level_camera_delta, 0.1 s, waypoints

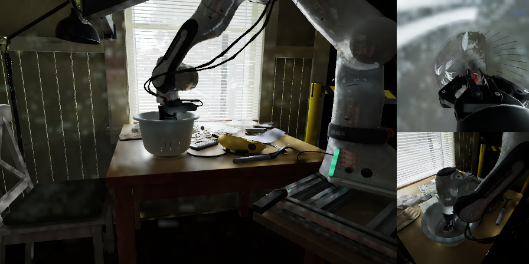R -121 279 1009, 1 100 0, -79 1 -62, 28. Camera 322, 0 22 98, 100 -1 0

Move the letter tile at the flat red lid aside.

R500424500500501500501
